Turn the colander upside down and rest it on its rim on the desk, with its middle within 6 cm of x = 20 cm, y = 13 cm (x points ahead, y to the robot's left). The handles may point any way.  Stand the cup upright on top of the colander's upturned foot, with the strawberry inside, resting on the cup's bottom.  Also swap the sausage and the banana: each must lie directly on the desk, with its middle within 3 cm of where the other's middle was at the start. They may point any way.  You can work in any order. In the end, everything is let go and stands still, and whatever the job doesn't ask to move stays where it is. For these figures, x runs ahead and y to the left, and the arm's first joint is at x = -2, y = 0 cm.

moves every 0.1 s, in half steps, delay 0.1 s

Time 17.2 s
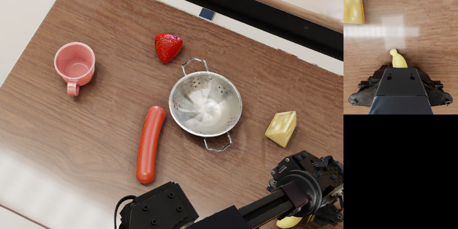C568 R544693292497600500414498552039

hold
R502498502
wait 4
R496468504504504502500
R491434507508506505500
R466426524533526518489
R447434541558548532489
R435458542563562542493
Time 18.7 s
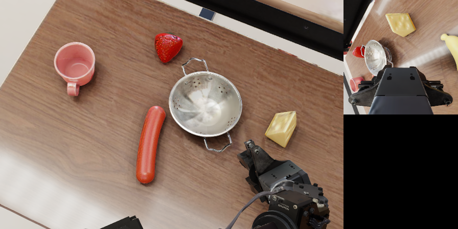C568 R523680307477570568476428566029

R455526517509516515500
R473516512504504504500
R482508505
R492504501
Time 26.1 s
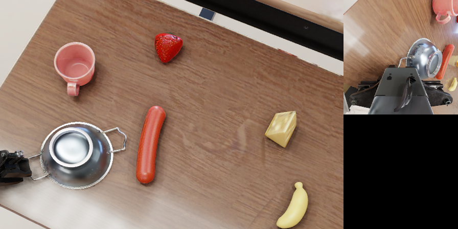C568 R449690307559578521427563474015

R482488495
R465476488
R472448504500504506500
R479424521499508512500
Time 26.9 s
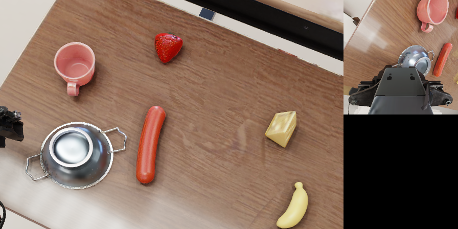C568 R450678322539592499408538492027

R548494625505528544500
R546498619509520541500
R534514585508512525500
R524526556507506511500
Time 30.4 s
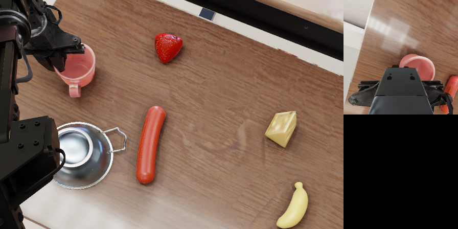C568 R461678340511599497401512508005

R494456385504494502496
R495478393506496502496
R492488411510496503496
R494502443508496503496
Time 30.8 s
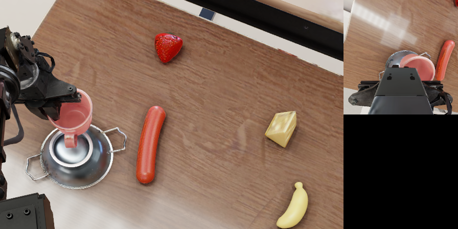C568 R461674318511599497401511506005

R492510463506496502496
R495506488
R494494498
R494490506
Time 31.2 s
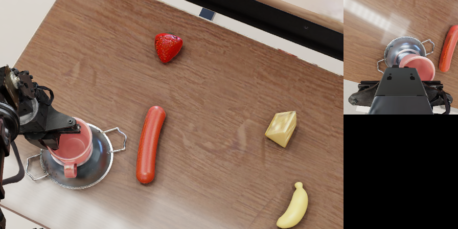C568 R461677313511599498401511506005

R494490506
R496490506
R496490506
R496494504
R496496504
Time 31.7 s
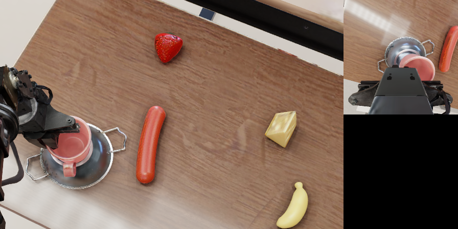C568 R461676313511599499401511505005

hold
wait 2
R500508504
R500514506498500500496
R500518502
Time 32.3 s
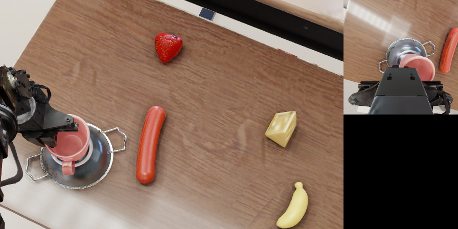C568 R460676314510599500401510505005

R502518498
R502512498496500498518
R502508498496500498518
R500506496498500498514
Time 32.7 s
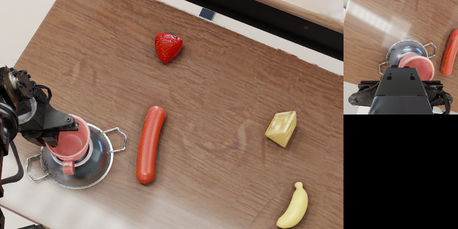C568 R460678314510599500401510505020

R500506496
R500504498
R502504498
hold
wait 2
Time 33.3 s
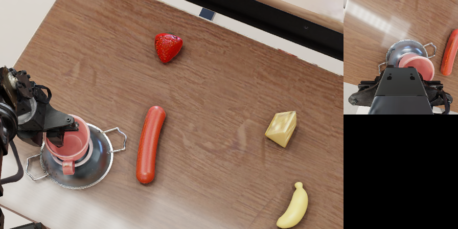C568 R460678314511599500401511505022

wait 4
R505472508498504502500
R513442517498506502500
R548456555496516504535
R582480590495524508535
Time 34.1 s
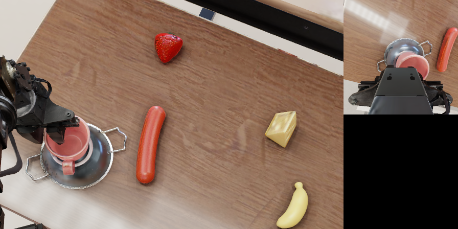C568 R463671318511599498401512507034

R601506603493528512522
R602520599493524512500
R602520599501518512500
R604520599505512512500
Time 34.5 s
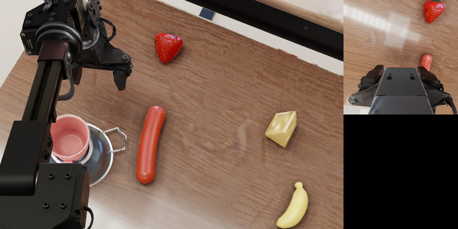C568 R481674339504600494402505521055

R598524591507508511500
R592528586510506507500
R566532559506504504500
R546536537504502504500
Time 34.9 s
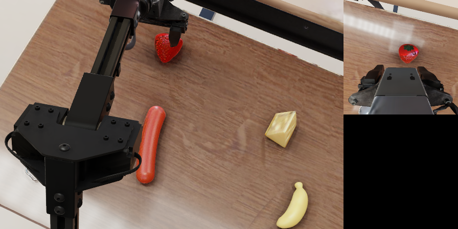C568 R498679355500600499403500525055

R523520516
R512506505
R508496499
R506494498
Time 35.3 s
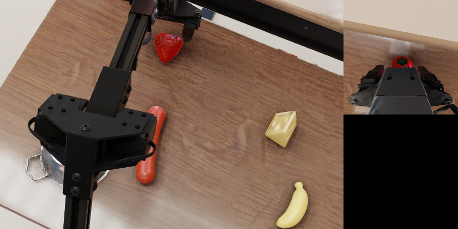C568 R499682357499600499403499525055

R508494501
R506496498
R506496498
R504496500
hold
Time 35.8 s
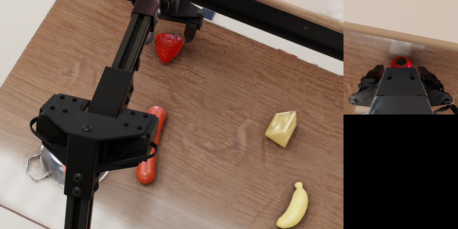C568 R500682357498600499403498525055

hold
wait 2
R498526500
R498554500500500498500
R496558500
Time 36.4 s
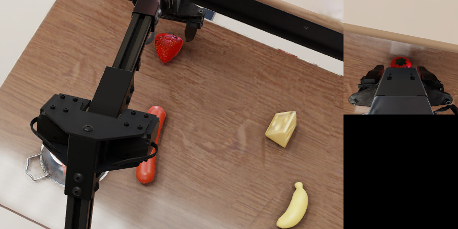C568 R500684358499600502403498525055

R496554494
R494530496496500498473
R496512498498500498473
R494508500498500500483
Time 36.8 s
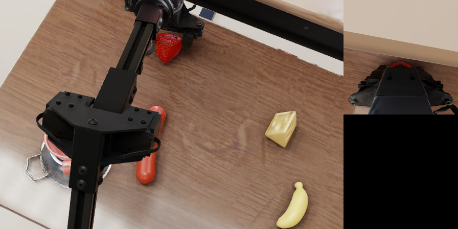C568 R500690358498600500403498525040

R494508500498500500489
R496506500500500498489
R496508498498500498489
R496508498
R496506500
hold
R496502500
R498504500
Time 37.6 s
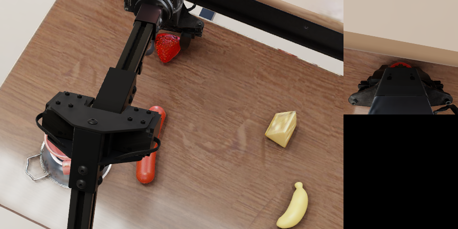C568 R500690358499600500403499525039

hold
R496476498500498502490
R496448494
R472424468505482508490
R450410444513468513490
R435412425523460516490
